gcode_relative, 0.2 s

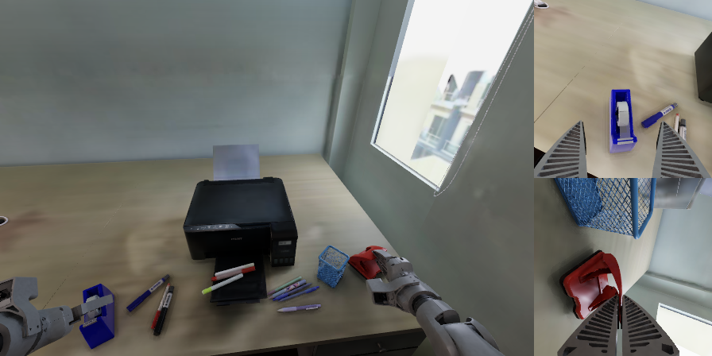R 536 -343 89, 92 -6 -38, 39 21 90, 4. L 336 484 121, 61 18 -77, 43 -90 12, 119. Base. Camera 47 28 675, 86 -1 -51, -1 -100 0

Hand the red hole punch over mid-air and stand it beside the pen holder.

T1 G91 G1 X0.1 Y0.1 Z-9.0 A0.2 B0.2 C-0.1 S0.0
T2 G91 G1 X0.0 Y0.0 Z0.0 A0.0 B0.0 C0.0 S120.0
